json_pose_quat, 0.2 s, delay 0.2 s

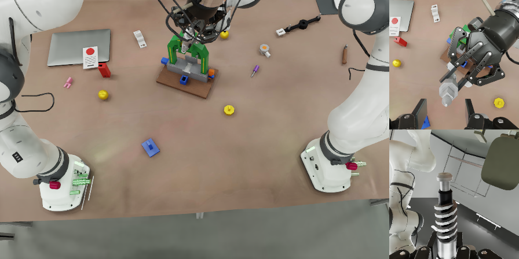R 281 4 416, -83 55 9, -54 -76 -35, 25. L 246 -10 503, 34 19 -92, 16 -98 -14, 50. Camera -315 14 1057, 41 -2 -91, -6 -100 -1
{"right": {"position": [0.281, 0.004, 0.416], "rotation": [0.334, -0.671, 0.076, 0.657], "gripper": 0.025}, "left": {"position": [0.246, -0.010, 0.503], "rotation": [0.083, -0.978, -0.067, -0.178], "gripper": 0.050}}

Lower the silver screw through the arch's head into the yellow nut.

{"right": {"gripper": 0.000}, "left": {"position": [0.261, -0.003, 0.466], "rotation": [0.080, -0.978, -0.072, -0.179]}}
